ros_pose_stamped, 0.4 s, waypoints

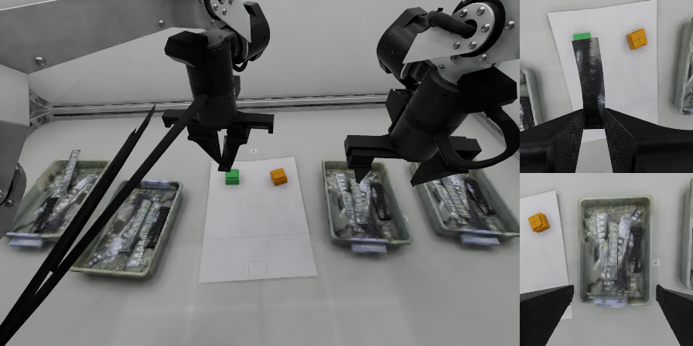R 302 -225 148, 17 -2 -99, -11 -99 0, 87. L 353 38 155, 0 0 -100, -15 -99 0, 21. Camera 35 -21 456, 69 0 -73, -3 -100 -3
right_pose: {position: {x: 0.3023, y: -0.2247, z: 0.1477}, orientation: {x: 0.995, y: -0.053, z: 0.086, w: 0.004}}
right_gripper: {position: 0.0874}
left_pose: {position: {x: 0.3535, y: 0.0379, z: 0.1551}, orientation: {x: -0.997, y: 0.074, z: -0.001, w: 0.001}}
left_gripper: {position: 0.0210}

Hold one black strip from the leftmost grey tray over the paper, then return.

right_pose: {position: {x: 0.3025, y: -0.2245, z: 0.1478}, orientation: {x: 0.995, y: -0.052, z: 0.087, w: 0.004}}
right_gripper: {position: 0.0876}
left_pose: {position: {x: 0.3525, y: 0.0340, z: 0.1612}, orientation: {x: -0.997, y: 0.080, z: -0.006, w: 0.000}}
left_gripper: {position: 0.0106}
